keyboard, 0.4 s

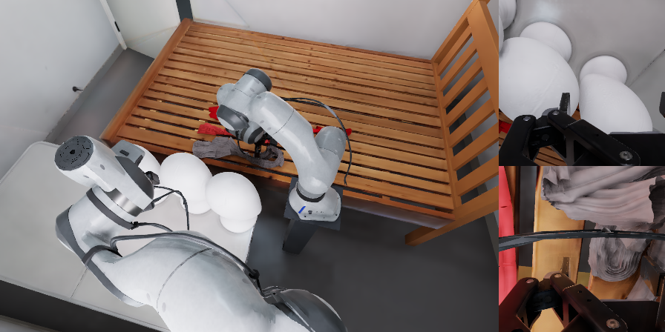R 50 1257 845, 0 100 -1, -13 -1 -99, 70. L -332 707 336, -8 97 24, -94 0 -33, 87. Camera 1290, 0 86 51, 100 0 0

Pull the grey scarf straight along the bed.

R> a2 f13 s6 x1 L> x1
